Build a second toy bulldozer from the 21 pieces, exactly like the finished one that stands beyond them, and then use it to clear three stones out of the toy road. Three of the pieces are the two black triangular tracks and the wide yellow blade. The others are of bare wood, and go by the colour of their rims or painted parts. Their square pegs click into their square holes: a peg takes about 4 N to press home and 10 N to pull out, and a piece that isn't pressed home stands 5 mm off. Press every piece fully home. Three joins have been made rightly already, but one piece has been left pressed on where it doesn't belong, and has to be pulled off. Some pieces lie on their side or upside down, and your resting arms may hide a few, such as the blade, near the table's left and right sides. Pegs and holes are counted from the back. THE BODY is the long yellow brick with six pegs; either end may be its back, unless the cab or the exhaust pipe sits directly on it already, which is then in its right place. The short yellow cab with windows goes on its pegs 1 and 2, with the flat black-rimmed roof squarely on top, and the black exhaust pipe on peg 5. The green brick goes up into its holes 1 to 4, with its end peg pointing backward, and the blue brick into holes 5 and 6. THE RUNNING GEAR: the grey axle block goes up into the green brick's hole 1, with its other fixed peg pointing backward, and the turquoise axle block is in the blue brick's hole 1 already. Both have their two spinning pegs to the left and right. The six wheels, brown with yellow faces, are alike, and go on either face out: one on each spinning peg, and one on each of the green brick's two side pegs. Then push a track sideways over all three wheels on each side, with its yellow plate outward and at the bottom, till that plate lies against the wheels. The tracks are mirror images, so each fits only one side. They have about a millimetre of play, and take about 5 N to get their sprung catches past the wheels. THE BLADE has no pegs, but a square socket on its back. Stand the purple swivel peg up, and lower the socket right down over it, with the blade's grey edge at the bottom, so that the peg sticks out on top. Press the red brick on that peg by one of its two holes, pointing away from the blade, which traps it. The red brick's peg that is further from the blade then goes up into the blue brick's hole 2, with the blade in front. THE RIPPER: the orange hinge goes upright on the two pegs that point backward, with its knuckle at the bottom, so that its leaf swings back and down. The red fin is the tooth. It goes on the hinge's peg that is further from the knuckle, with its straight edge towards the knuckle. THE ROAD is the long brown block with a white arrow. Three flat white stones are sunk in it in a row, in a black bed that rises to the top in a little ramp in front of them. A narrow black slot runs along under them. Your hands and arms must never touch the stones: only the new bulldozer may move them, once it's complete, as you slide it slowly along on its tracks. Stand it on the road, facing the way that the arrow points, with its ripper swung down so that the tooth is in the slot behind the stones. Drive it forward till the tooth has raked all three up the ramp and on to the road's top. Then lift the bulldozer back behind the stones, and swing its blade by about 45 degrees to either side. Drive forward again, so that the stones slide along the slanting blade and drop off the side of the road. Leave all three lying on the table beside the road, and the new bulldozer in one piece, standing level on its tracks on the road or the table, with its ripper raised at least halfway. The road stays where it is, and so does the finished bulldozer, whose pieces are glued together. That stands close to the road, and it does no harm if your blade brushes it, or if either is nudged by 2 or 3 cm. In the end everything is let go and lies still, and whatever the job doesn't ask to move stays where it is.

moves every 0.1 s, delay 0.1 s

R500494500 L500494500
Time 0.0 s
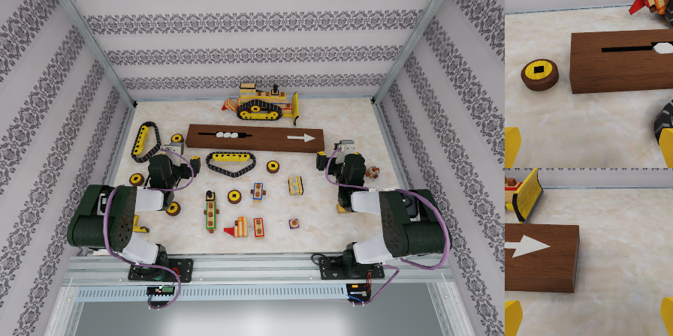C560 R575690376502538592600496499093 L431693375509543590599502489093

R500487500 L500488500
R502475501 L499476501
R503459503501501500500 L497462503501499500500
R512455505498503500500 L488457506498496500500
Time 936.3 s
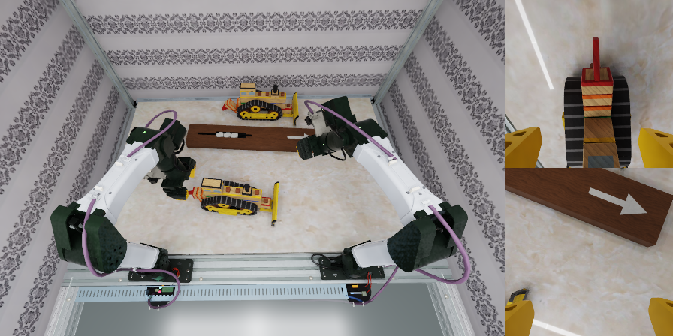C560 R548661364482587547593500536077 L447676333517599499513499599065

L506518508
L506517509
L505517509
L505517508
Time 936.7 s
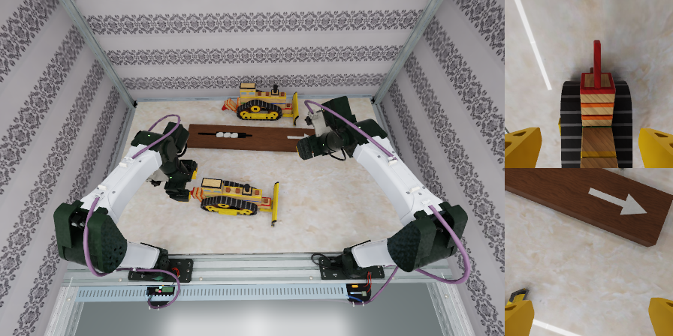C560 R548661364482587547593500536077 L447680334516599499511499599065

L505516507
L505513507
L504510507
L504508506
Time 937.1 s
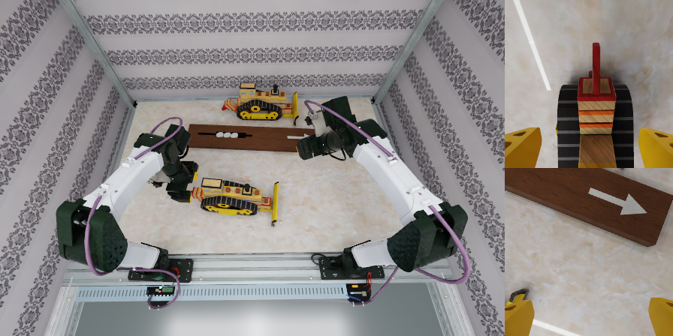C560 R548661364482587547593500536077 L448682334516599499511499599065

L504508506
L504508505
L504508505
L503508505
L503508505
L503508505
L503508505
L503508505
L503507504
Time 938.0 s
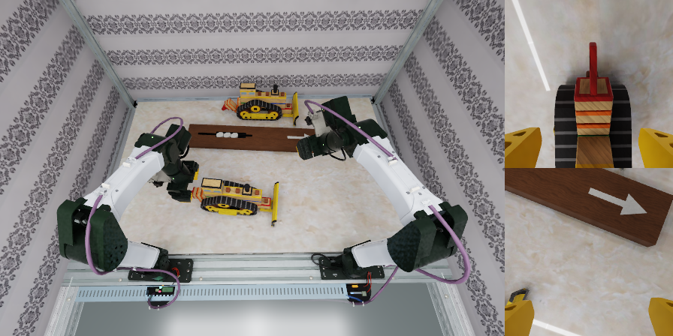C560 R548661364482587547593500536077 L448683335516599499511499599065

L502504503
L501502502
hold
hold
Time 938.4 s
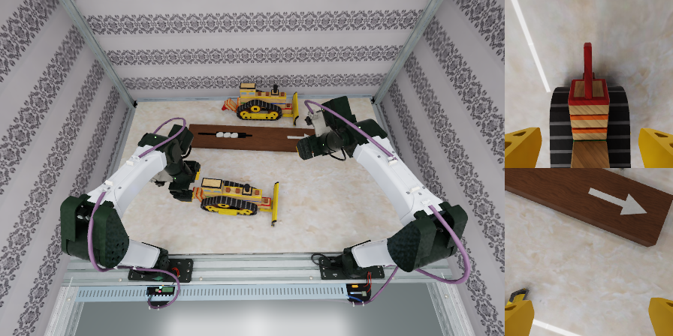C560 R548661364482587547593500536077 L448684335515599500512499599065

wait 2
L501509499500499500500
L501516499
L501514499
L502512503501498499500
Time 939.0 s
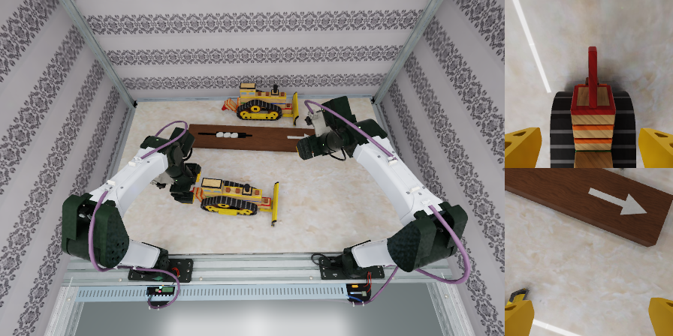C560 R548661364482587547593500536077 L448688334515599498511501599065

L503510505
L503512503
L502509502
L502507503
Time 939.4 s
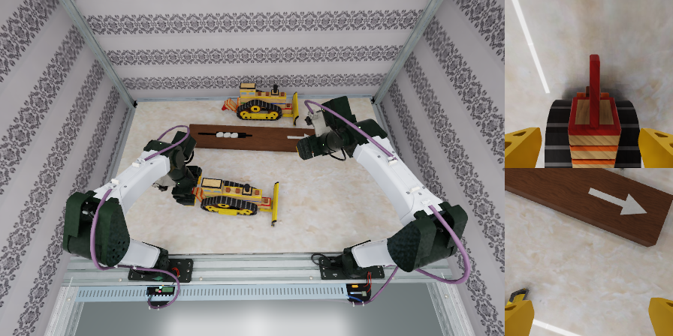C560 R548661364482587547593500536077 L449692334515599499510500600065

L503506503
L503508502
L503509501
L502506502
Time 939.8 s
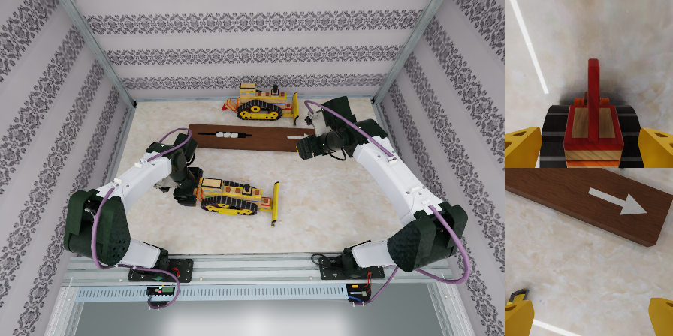C560 R548661364482587547593500536077 L449694335515599499510500600065

L502503502
L502500502
hold
L500499500
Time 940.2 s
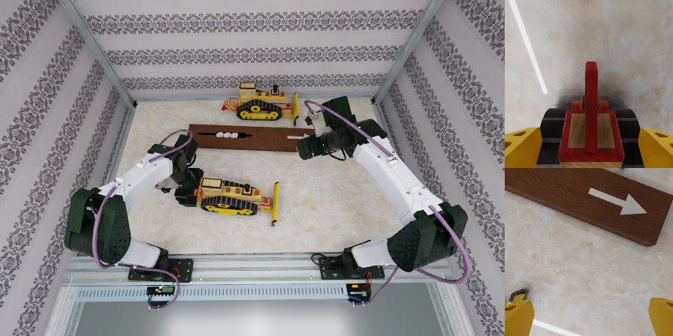C560 R548661364482587547593500536077 L449695335515599500509499600065

hold
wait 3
L500499500500500500460
L500499500500500500460
L500499500500500500460
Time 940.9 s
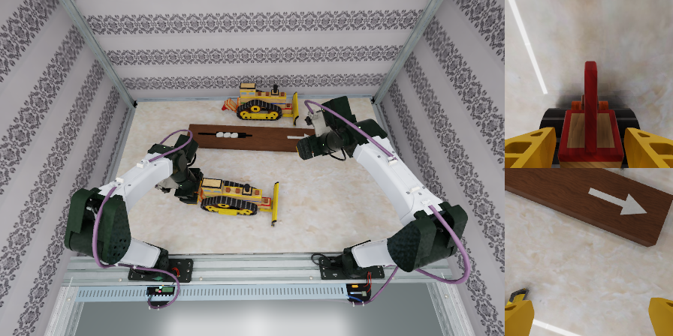C560 R548661364482587547593500536077 L449695335515599500509499600031

L500499500500500500469
L500499500500500500470
L500499500500500500470
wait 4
L500499500500500495490
L499500500499500491490
L499500499499501487490
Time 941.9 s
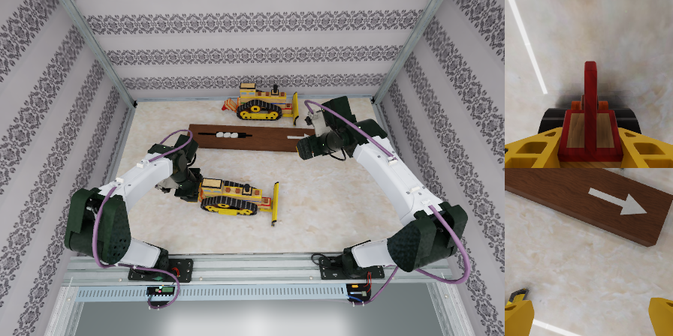C560 R548661364482587547593500536077 L449695335517599499509499600031

L498500500499501484490
L497501500499501479490
L496501499498501474490
L496502499498501471490
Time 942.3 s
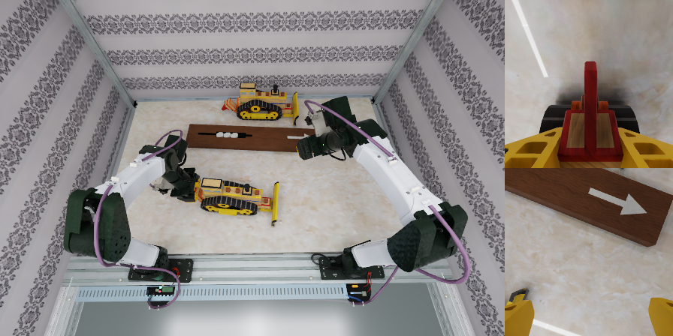C560 R548661364482587547593500536077 L447696335534594498509499600031

L497503500498502470490
L500502500500502478490
L500502500500502479490
L499502500500502478490
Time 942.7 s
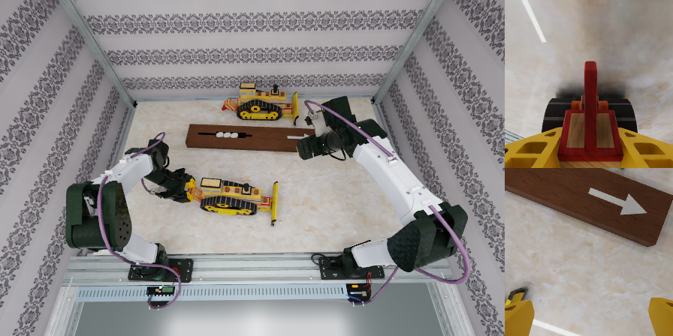C560 R548661364482587547593500536077 L446697335553585496508500600031

L499502499499501480490
L499502499499501478490
L498503499499501477490
L499502499499501480490
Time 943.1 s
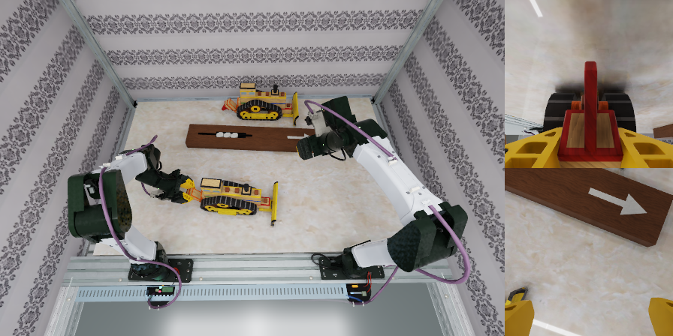C560 R548661364482587547593500536077 L445698335568573495508499600031

L500500499500501487490
L501499499501501494490
L500499499501501497490
L501499499501501497490
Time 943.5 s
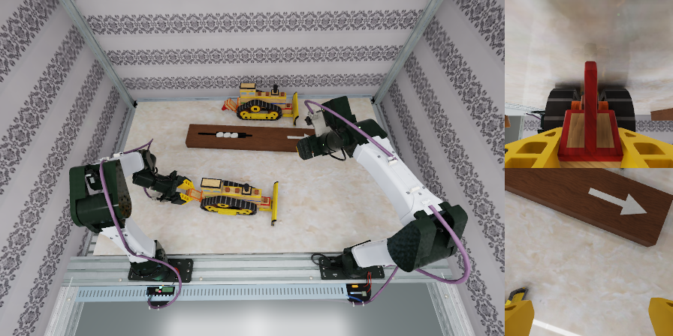C560 R548661364482587547593500536077 L444699335576564495508499600031

L501499499500501497490
L501499499500501497490
L501499499500501497490
L500498499500501497490
L501499499500501497490
L501499499500501497490
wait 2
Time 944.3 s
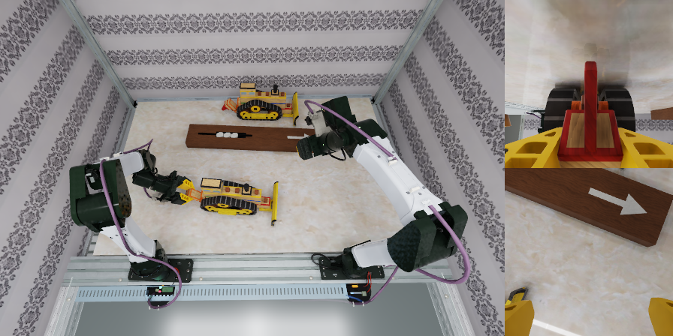C560 R548661364482587547593500536077 L444699335577564494508499600031

L501498499
L501498499
L501498499
L500498499
L501498499
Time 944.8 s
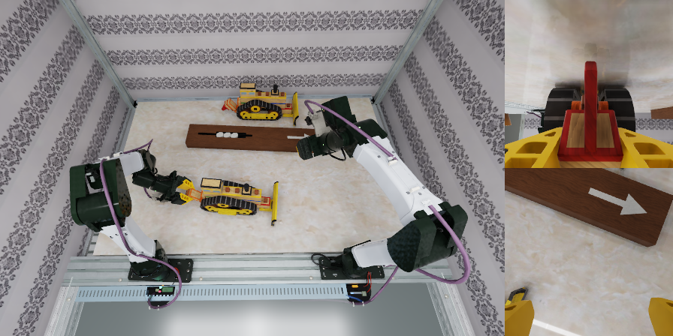C560 R548661364482587547593500536077 L444699335577563494508499600031

L501498499
L501498499
L501498499
L501498499
L501498499
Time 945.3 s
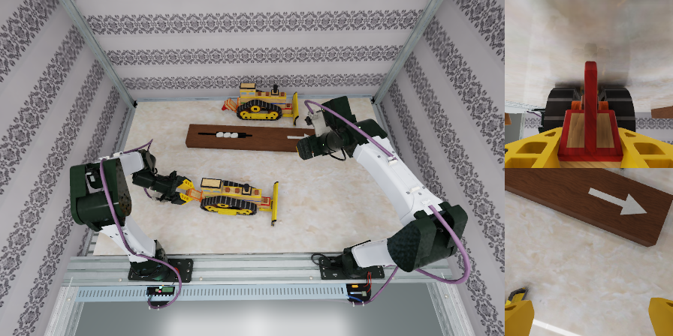C560 R548661364482587547593500536077 L444699335578563494508499600031

L501498499
L500498499
hold
hold
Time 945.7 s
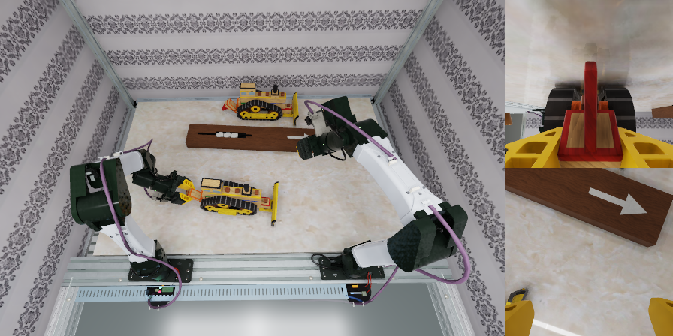C560 R548661364482587547593500536077 L444699335578563494509498600031

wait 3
L500499499
L500499500501500500490
L500500500500500500532
L500500500500500500532
L500500500500500500526
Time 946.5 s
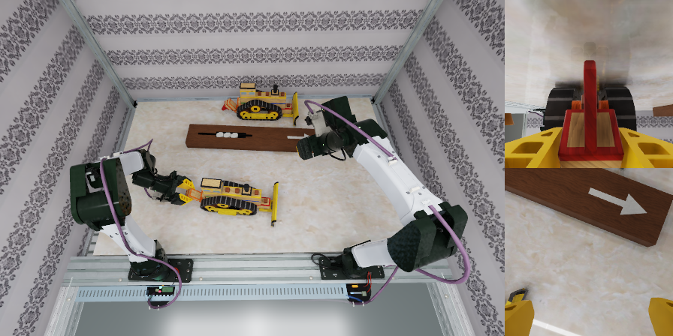C560 R548661364482587547593500536077 L444699335578562494510497599061

hold
L500500502
L500500502499497501500
L500500502498497501500
